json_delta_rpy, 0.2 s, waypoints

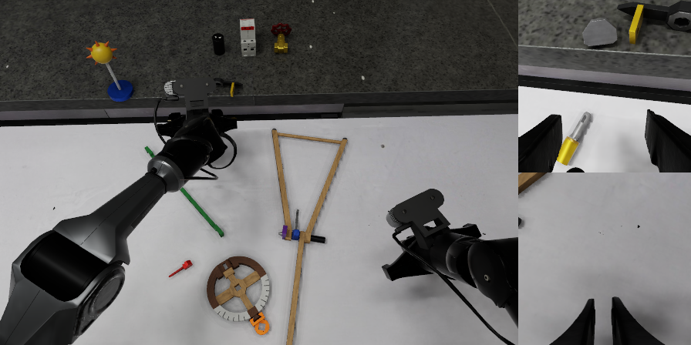R 259 -287 125, 42 2 -91, 36 -92 14, 8. L 557 92 103, 72 20 -66, 16 -98 -12, 58. Camera 91 -23 710, 48 -2 -88, -5 -100 0

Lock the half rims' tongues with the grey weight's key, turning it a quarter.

{"right": {"position": {"x": 0.0, "y": 0.0, "z": -0.1}, "rotation": {"roll": 0.1, "pitch": -0.2, "yaw": 0.6}, "grip": 0.09}, "left": {"position": {"x": 18.1, "y": 1.2, "z": 32.0}, "rotation": {"roll": -2.0, "pitch": -6.2, "yaw": 0.4}}}
